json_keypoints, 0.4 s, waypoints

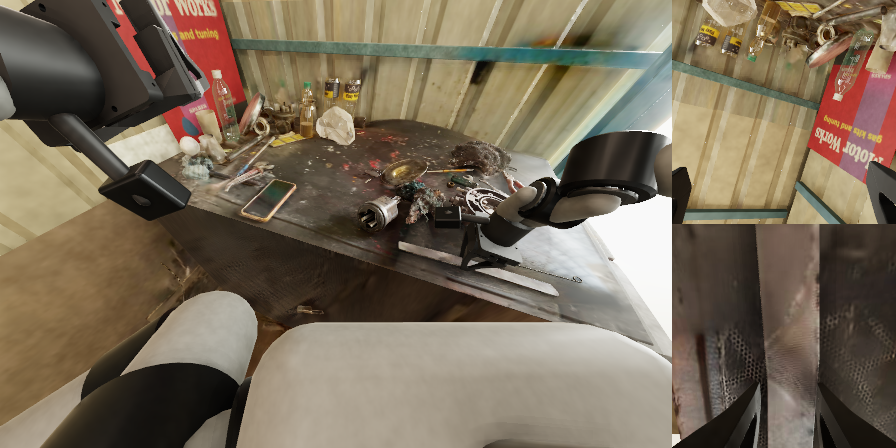R 306 -217 16, 4 13 -99, 93 -36 -1, 29. L 317 245 315, 94 -2 -34, -10 94 -32, 89. Base. Camera 64 59 373, 70 0 -71, 0 -100 0
{"right": {"points": [300.5, -231.7, 135.4, 282.8, -207.7, 16.6, 328.3, -225.3, 16.3]}, "left": {"points": [204.2, 247.1, 356.1, 311.4, 296.4, 297.4, 322.4, 193.8, 332.3]}, "base": [0.0, 0.0, 0.000]}

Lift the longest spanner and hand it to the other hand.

{"right": {"points": [297.9, -233.2, 135.8, 274.0, -206.8, 16.8, 333.6, -229.5, 16.9]}, "base": [-0.1, 0.0, 0.000]}
